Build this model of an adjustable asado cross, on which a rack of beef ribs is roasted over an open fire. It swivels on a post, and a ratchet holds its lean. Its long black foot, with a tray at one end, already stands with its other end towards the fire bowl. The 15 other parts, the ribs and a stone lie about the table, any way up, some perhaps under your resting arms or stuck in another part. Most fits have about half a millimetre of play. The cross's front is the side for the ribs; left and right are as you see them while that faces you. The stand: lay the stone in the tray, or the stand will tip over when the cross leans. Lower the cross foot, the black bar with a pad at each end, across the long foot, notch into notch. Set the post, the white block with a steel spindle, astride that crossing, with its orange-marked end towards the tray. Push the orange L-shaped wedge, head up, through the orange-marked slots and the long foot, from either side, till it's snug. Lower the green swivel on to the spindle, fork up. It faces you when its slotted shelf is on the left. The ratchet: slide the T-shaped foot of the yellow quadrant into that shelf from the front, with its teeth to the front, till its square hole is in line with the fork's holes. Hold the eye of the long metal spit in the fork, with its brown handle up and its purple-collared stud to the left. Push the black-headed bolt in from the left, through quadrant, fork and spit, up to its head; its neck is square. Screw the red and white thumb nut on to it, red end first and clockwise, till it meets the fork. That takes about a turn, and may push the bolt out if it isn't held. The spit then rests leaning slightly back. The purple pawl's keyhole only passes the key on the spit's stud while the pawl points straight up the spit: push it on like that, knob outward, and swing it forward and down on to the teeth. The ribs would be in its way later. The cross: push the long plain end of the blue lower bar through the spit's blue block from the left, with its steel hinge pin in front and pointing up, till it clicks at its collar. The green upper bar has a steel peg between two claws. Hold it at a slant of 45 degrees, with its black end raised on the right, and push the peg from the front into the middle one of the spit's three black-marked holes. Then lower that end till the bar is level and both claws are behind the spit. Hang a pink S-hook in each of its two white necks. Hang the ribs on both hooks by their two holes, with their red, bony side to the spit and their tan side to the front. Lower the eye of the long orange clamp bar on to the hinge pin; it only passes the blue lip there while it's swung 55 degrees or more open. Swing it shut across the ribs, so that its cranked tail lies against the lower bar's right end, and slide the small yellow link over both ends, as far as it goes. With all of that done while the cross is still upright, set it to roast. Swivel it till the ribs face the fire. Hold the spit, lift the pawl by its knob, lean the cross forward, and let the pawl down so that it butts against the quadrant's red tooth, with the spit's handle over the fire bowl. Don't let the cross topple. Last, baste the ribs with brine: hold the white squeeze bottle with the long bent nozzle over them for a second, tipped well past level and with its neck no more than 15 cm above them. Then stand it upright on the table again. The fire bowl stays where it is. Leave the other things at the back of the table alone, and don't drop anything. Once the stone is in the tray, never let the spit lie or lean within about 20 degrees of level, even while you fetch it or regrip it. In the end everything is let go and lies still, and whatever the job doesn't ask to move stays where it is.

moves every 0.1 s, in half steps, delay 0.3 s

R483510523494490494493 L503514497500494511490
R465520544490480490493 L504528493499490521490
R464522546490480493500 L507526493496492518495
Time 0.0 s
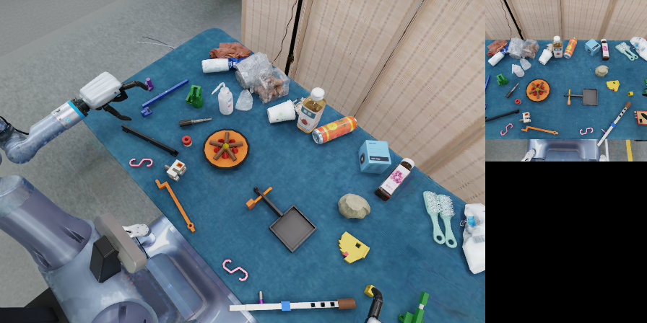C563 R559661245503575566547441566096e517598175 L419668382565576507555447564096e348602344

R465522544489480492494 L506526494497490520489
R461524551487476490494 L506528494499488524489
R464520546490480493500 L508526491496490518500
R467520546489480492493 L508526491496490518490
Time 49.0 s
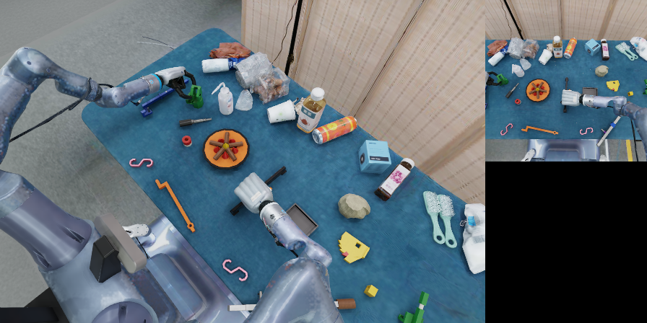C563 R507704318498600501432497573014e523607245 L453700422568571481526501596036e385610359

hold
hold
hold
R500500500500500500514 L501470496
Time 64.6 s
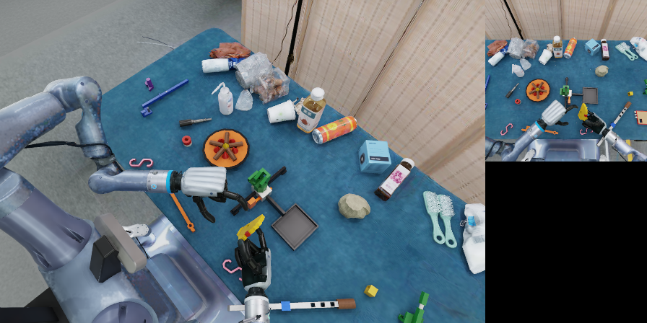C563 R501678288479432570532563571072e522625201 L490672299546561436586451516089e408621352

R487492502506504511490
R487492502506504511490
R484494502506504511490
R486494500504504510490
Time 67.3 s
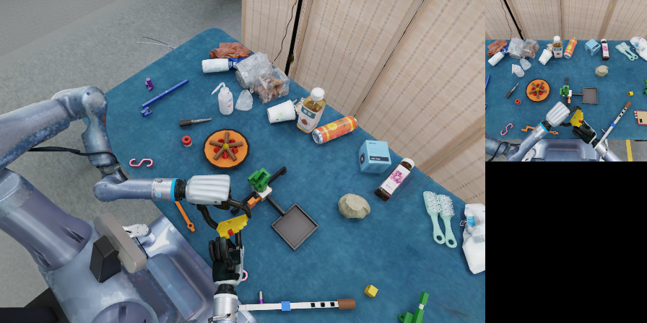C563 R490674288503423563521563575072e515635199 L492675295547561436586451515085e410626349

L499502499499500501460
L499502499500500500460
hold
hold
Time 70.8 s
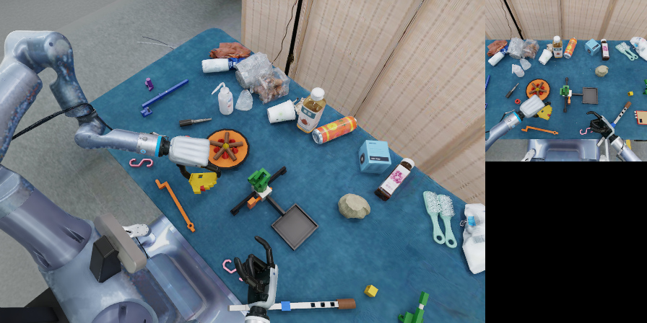C563 R503678277462442572555549568081e519624191 L469689333519593469598479495079e402598360

R516498496496502484500 L464518537513502510490
R514498494496500484500 L465518536511502508490
R517500491494500480500 L458522543514504511490
R521498490494500477500 L448526556519504513490
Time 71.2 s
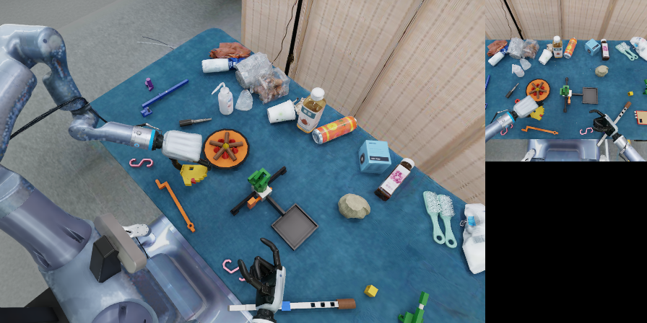C563 R506677276455450574562542566081e520621190 L462693342512597478599486490079e399595360

R515498493496500484500 L464518537511502508490
R515498493496500484495 L464520537511502508490
R517500491494500477495 L457522544516504510490
R523498491494502475500 L447526554519504513490
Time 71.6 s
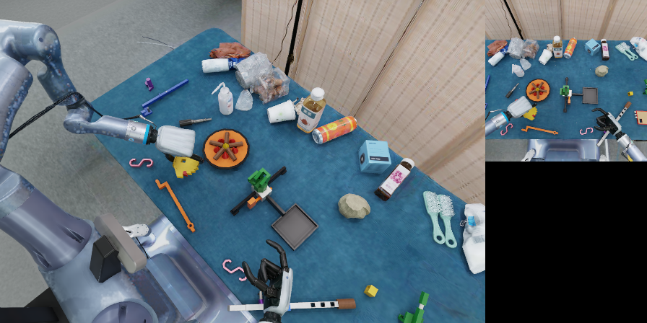C563 R509677275448459575567536565081e521618189 L454697350505599488599494487079e398594361

R517498494497502486500 L464518534511504508490
R520496491495500479500 L479532519506502506490
R525498488493500468500 L486552511504500504490
R534494485491502463500 L489540506
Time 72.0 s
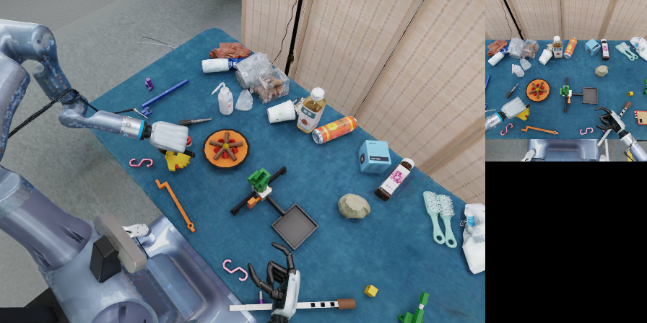C563 R512677274443469577571528564076e521616187 L446701359499600498599501484079e396595361

R534494485491502463500 L496514501
R534494485491500463494
R534494485491500463494
R532494487492500462495
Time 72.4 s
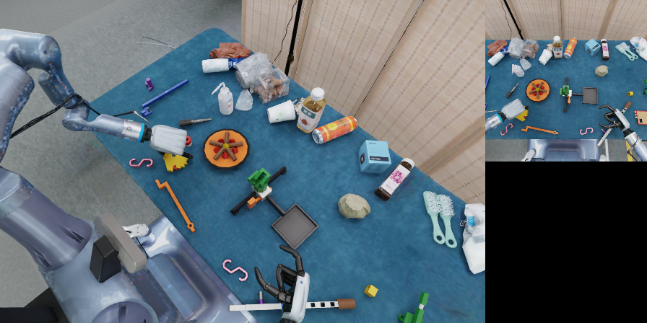C563 R517676271438487578576515563076e521612185 L443708361496600501599504483079e395600361

R532494487494502463500
R534494485492502465500
R535494484491500463500
R534494485492500462500
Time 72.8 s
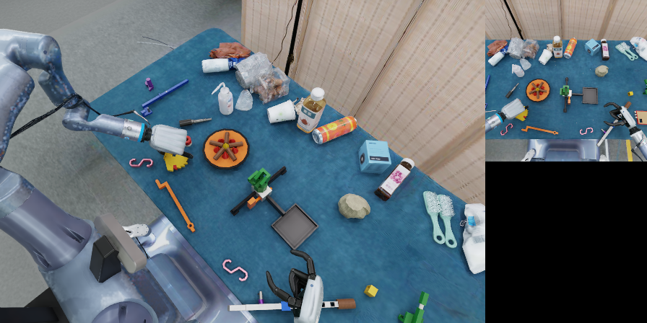C563 R523675269438509578578497563069e521609183 L443708361496600501599504483079e395600361

R532494487492500462500
R531494485491500463495
R532494487491500463495
R534496485492502462500
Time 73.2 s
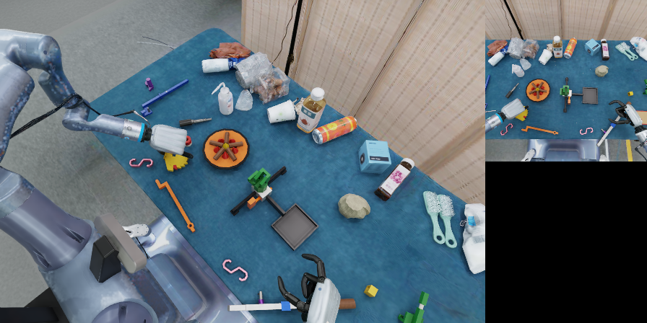C563 R530675266443530577575480563068e521607182 L443708361496600501599504484079e395600361

R532496484492500462500
R531494485491500463500
R530494487492500462500
R531494485492500462494
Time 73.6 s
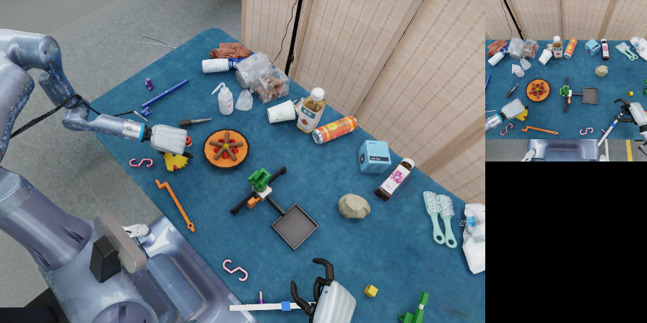C563 R536674264454549574567465565063e520606180 L443708361496600501599504484079e395600361

R530496487491500463494
R518496493495500479500
R515498493497500480500
R517498491495500476500
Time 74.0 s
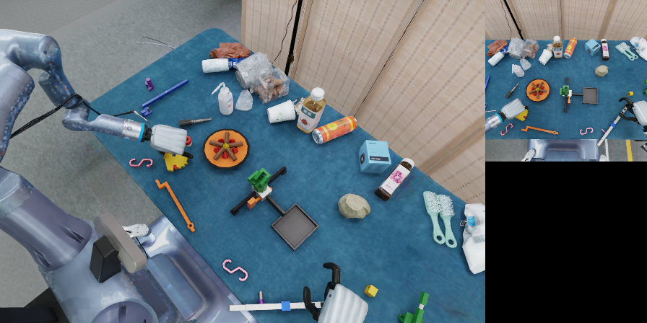C563 R543673261470564571556452568059e519607179 L443708361496600501599504484079e395600361

R518496493495500479500
R510498496497500489500
R510500496497500489500
R511500494496500484500
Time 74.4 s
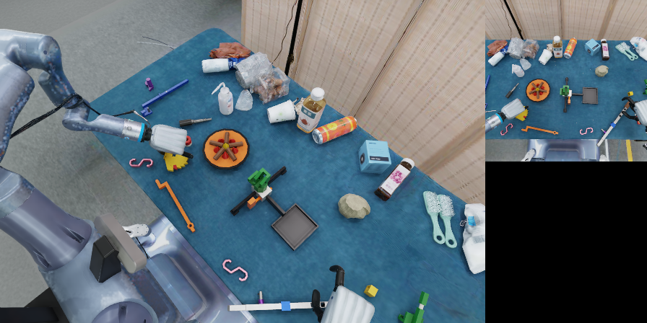C563 R546672259480570568548446569057e519608179 L443708361496600501599504484079e395600361

R514498494497500483500
R513498496497500483500
R510498496497500486500
R504500499498500493500
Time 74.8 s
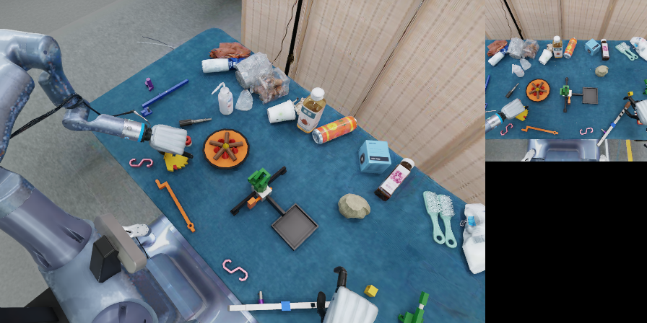C563 R549672258487574567542443571057e518608179 L443708361496600501599504484079e395600361

hold
hold
hold
hold
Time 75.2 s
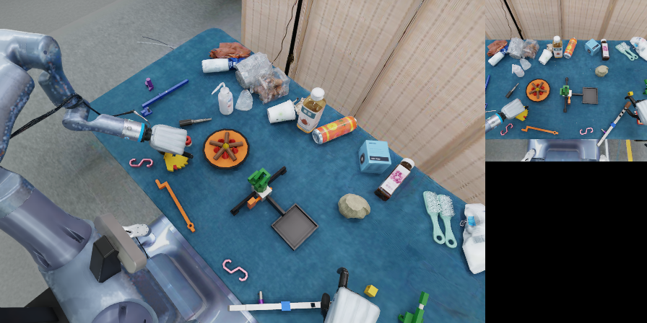C563 R550672258493575566538441571057e518609179 L443708361496600501599504484079e395600361

L501506499
L501512499499502499490
L501514499
L499512499
L499512499
L499506499
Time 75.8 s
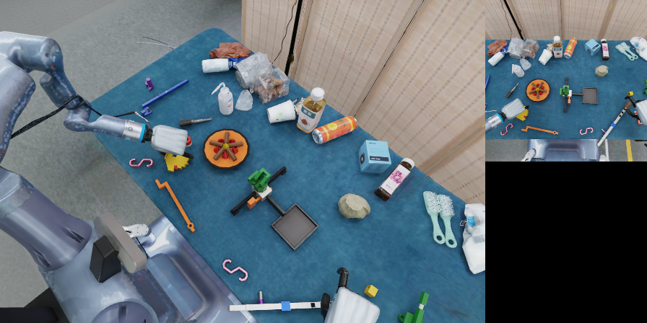C563 R550672258493575565538441571057e518609179 L444709361497600500599503483079e395601361

hold
hold
hold
L500500497501500499514
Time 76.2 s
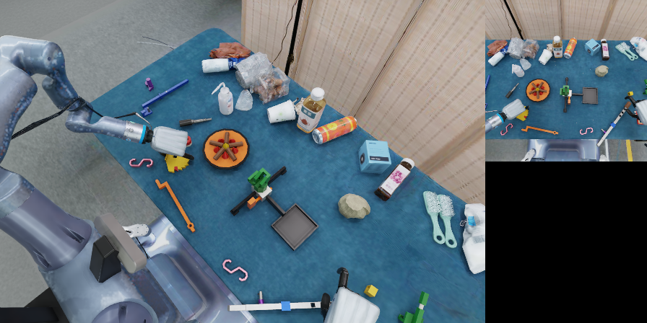C563 R550672258493575565538441572057e518609179 L444711361497600500599503483079e395603360

L501500499501500499513
L500500500499500499511
hold
hold
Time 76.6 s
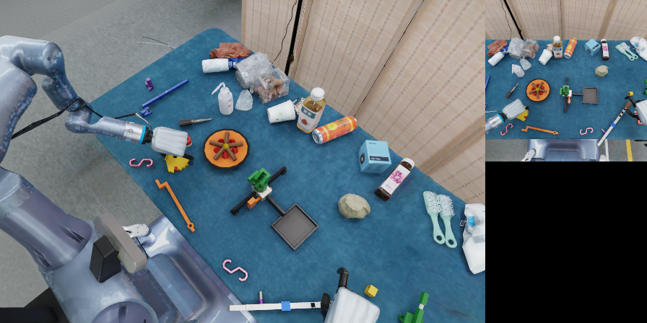C563 R550672258493575565538441572057e518609179 L444711361497600501598503483080e395603360

hold
L494496500500500500512
L492492500500500500512
L493466502500494503508
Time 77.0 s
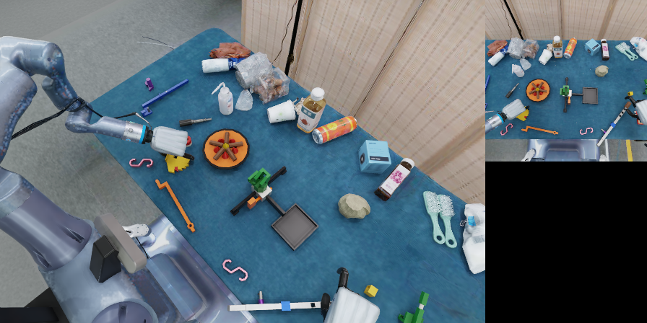C563 R550672258493575565538441572057e518609179 L444711361498600500598502483081e395603360

L494442500500488506500
L496448504499476510500
L492466503497468511500
L490480499496464513500
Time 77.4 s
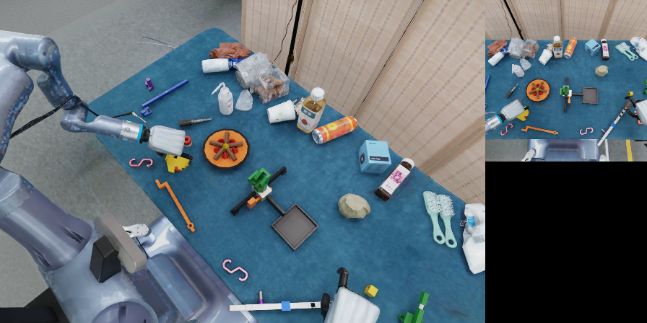C563 R550672258493575565538441572057e518609179 L442707360496600500599504485089e394599361

L494484500499462513500
L501488499502462510500
L504490496503462508500
L507494496506462508496
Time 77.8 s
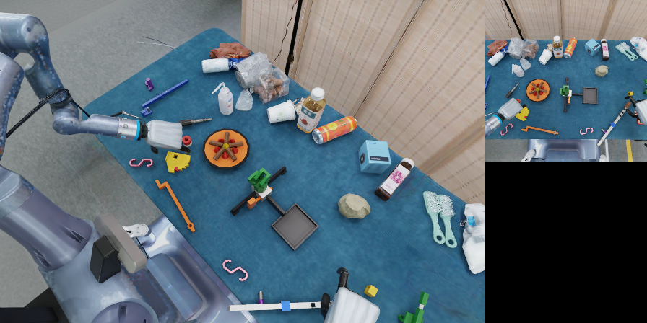C563 R550672258493575565538441572057e518609179 L440700360488599498599513507089e395590361

L508496494507462507500
L511498494506464506500
L511500494507466504500
L511500494509466506500
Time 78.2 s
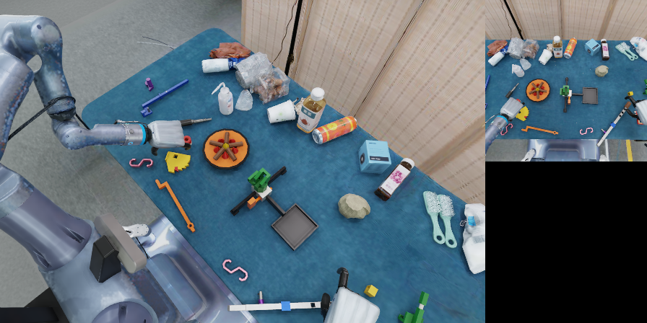C563 R550672258493575565538441572057e518609179 L440699360481598497593519533089e403591360

L511502491510466507500
L513502493511464506500
L513502493513464504500
L510502493511464503500
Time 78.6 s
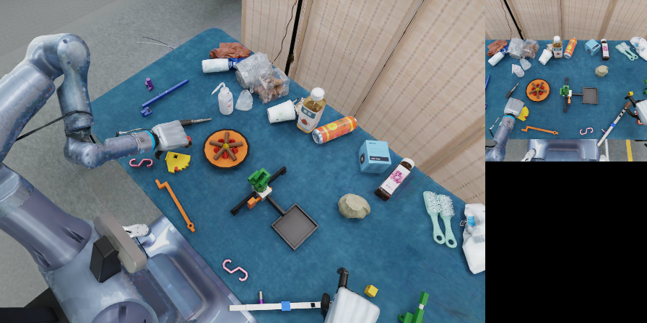C563 R550672258493575565538441572057e518609179 L442699358477597498581520555089e414599356

L510500490511464503500
L508502491513462504500
L510502490513464501500
L508502489513464501500
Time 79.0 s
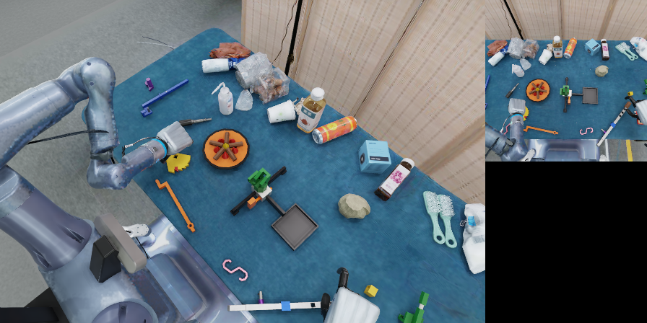C563 R550672258493575565538441572057e518609179 L444699357474597500563517576089e424608350

L508502489514464500500
L508504489514464500500
L507504487516464501500e545514440
L503510491510476501500e538502453
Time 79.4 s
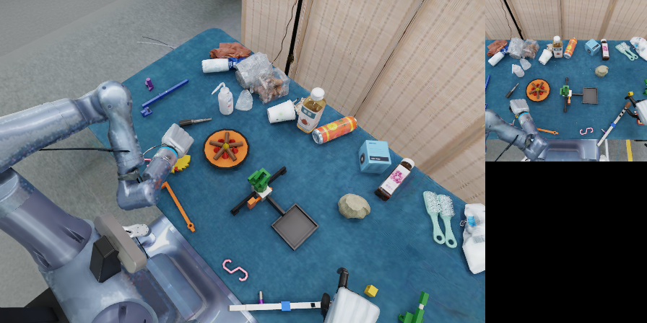C563 R550672258493575565538441572057e518609179 L445700356472596502541510591089e432616341

L503514494504490501500
L497514500503494500500
L499514499501494499500
L499514499501494499500
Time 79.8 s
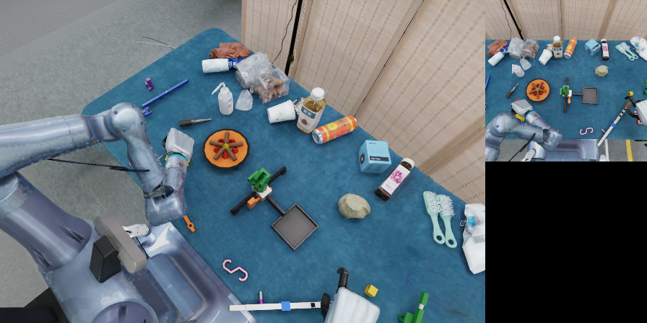C563 R550672258493575565538441572057e518609179 L446701354471596504522502597089e438620332

L497516500503494500500e514498480
L497512500e517492480
L503504500
hold
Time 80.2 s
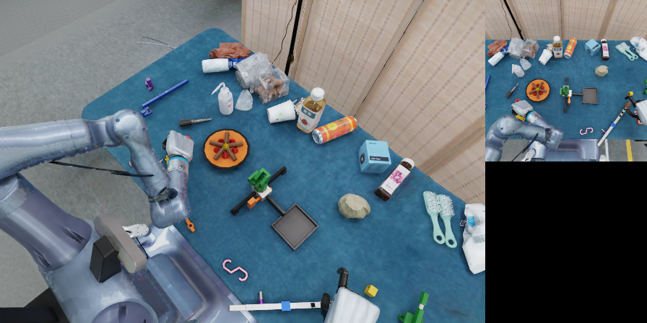C563 R550672258493575565538441572057e518609179 L445704354471595505518501598089e439622329

hold
hold
hold
L497510500
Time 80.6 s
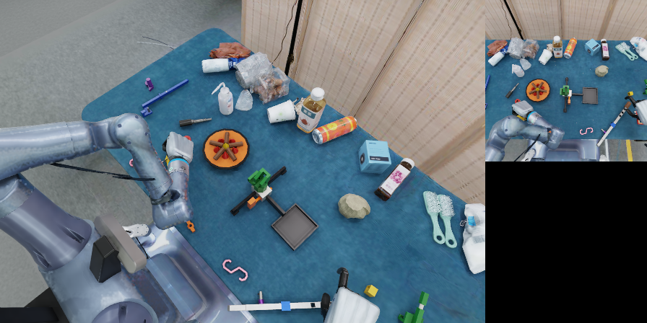C563 R550672258493575565538441572057e518609179 L445705354470595505517500598089e441621327

L496518499
L494518497
L497516500
L496514501500502500500
L494514500e504500493
L494514500e506500491
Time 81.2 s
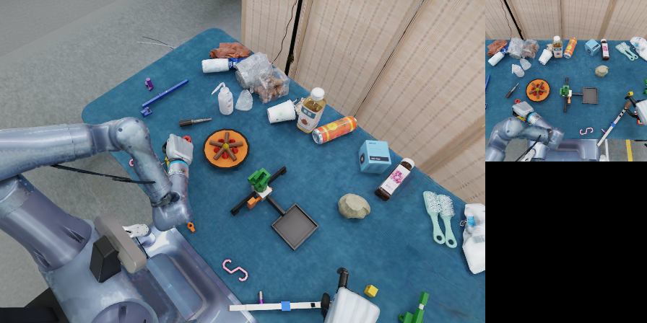C563 R550672258493575565538441572057e518609179 L444708354470595505517500598089e441623326

L499510499
L501504501501502499484
L503500506501502499484
L501498504500500500460
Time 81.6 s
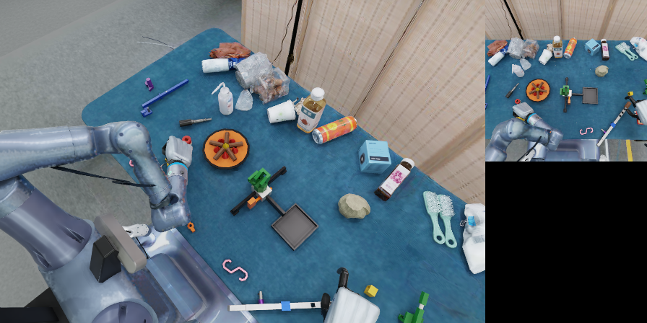C563 R550672258493575565538441572057e518609179 L443710354470595505518500598089e441623325

L500498503499500499460
L499500501499500499460
L501500501500500500460
L501500501500500500460
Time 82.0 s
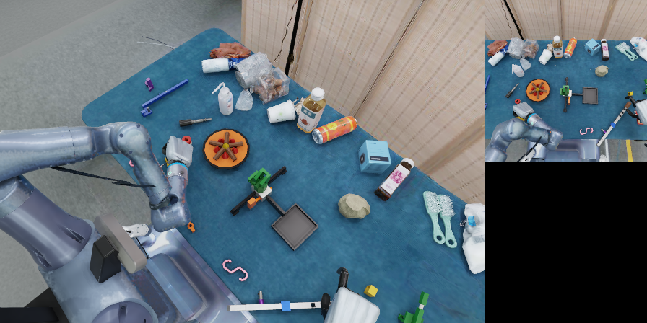C563 R550672258493575565538441572057e518609179 L444711354471595506519500598072e441624324

hold
hold
hold
hold
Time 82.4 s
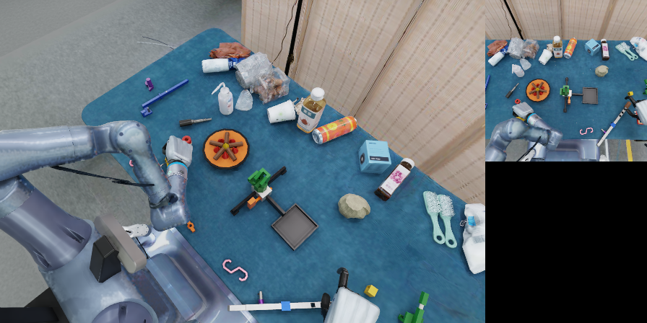C563 R550672258493575565538441572057e518609179 L444711354471595505519500598072e441623325

R489506526499500510508 L503478500
R477510553497502523508 L506458497499500496490
R471512570498502528500 L508446500
R473512568497502525500 L518456493494504489490
R473514568497502525500 L531468485491506480490
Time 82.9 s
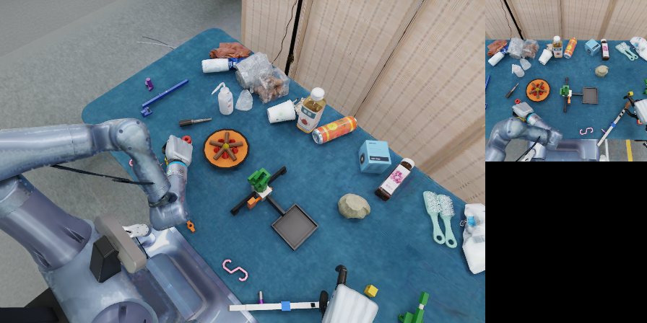C563 R549673261490575565541443572057e519609180 L444708354472596505519501598072e441621326

R471514570498502528500 L535472481490506479490
R468514570498502528500 L535476481490506479490e503458517
R468512570497502525500 L537480483488508478490e500460517
R468514570499502527500 L535482481487508479490
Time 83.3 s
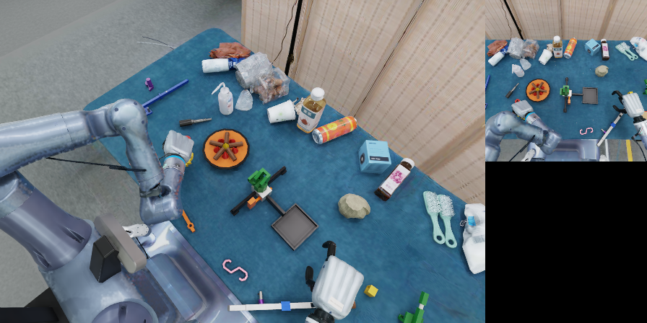C563 R544675274478573564552453572057e522608185 L449701351482598501522504597072e441614331

R468514570498502528500 L537482483488508478490
R468514570498500528500 L535484481488508478490
R467512571498500528500 L535484481490508479490
R467514571499502527500 L535484481488506478490
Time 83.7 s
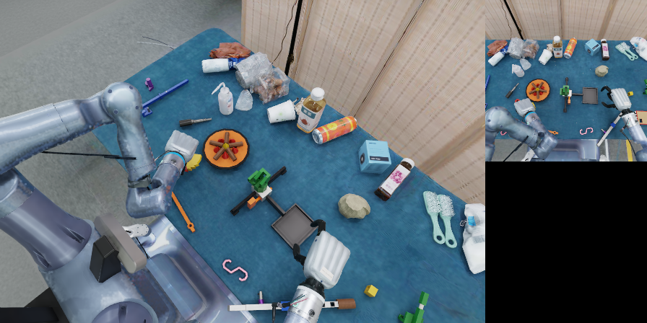C563 R538678288466569563561465571057e525610192 L456697347498600493528508596072e441607335

R464512571499502527500 L534486483488506478490
R465514570496502527500 L531486483487508479490
R468512570496502527505 L532488481487508479490
R468512570498500528505 L531488483488508478490
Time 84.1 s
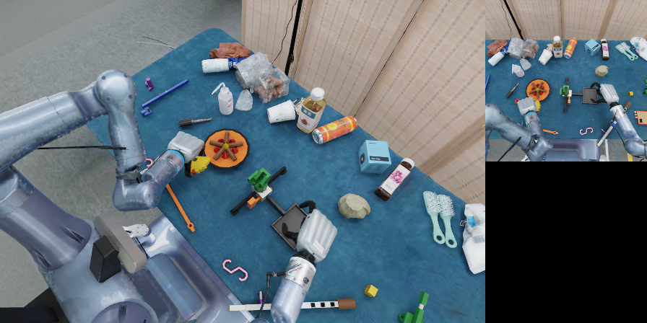C563 R532681301454563563568478570057e528612202 L463693343513598484534510594072e438604339

R468514570499500527500 L531488483488508478490
R464520565497500520500 L532488481488508475490
R457524561499500516500 L537488480487508470490
R465518541500500508500 L522494486490506482490
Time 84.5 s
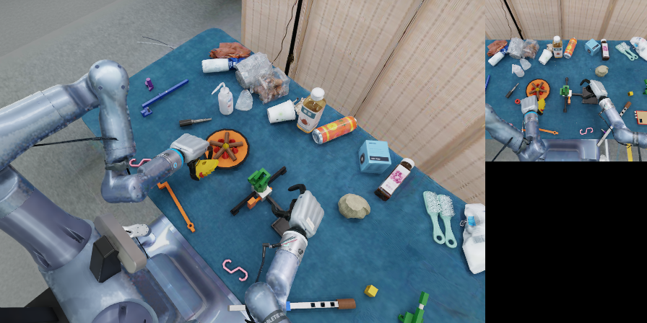C563 R527684315444555563571493570057e529613213 L470691339528593474541513591072e435602343

R483508517 L522494486488508480490
L531492480484510470490
L534494477484510468490
L534496477484510468490
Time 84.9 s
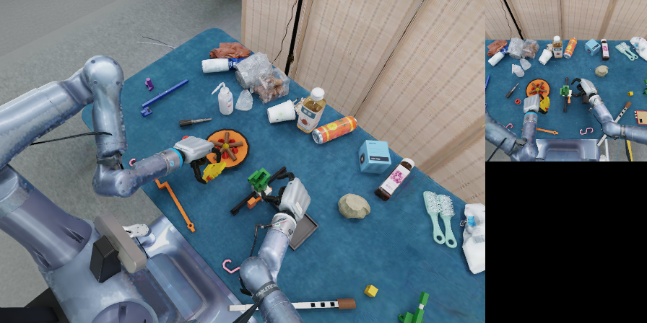C563 R520687325440550562572500569057e527617222 L476689336542584465547513587072e431603346

L532498476483512466490
L529498478485512466490
L528500477484512468490
L529500476484512468490
